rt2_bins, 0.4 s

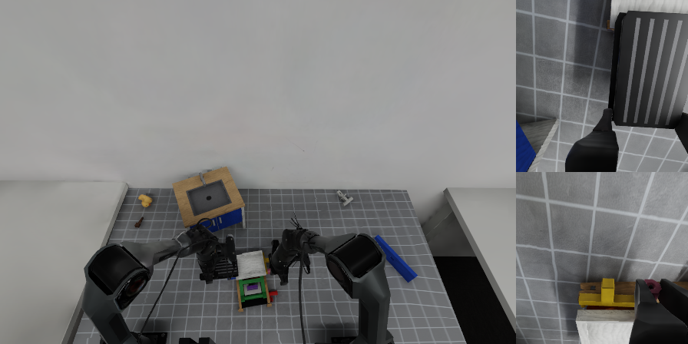R 243 -76 39, -5 26 -96, -99 -16 1, 16. L 238 134 68, -1 6 -100, -99 -16 0, 62. Camera -78 -27 965, 63 1 -78, 1 -100 0

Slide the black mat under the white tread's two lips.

0 128 128 128 128 128 128 255 128 121 126 129 128 129 202
